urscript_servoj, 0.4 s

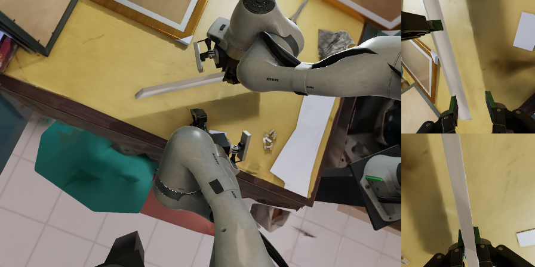R joints 48 36 -9 -98 15 127 -52, 483 -51 63, -15 2 -99, 98 -12 -16, 17. L joints -130 48 85 -150 52 200 -14, 377 101 120, 67 -17 -72, -70 17 -69, 48. Camera 264 288 1014, 7 -21 -98, -34 -93 17
servoj([0.8340, 0.6284, -0.1656, -1.7147, 0.2689, 2.2146, -0.9110]) # right
rq_move(205) # right
servoj([-2.2719, 0.8403, 1.4751, -2.6262, 0.9129, 3.4974, -0.2492]) # left
rq_move(117) # left

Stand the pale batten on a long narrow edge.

servoj([0.8989, 0.6428, -0.2089, -1.8022, 0.1967, 2.4227, -0.8500]) # right
rq_move(255) # right
servoj([-2.0693, 0.2303, 1.3233, -2.6009, 1.0046, 3.1270, 0.0998]) # left
rq_move(116) # left
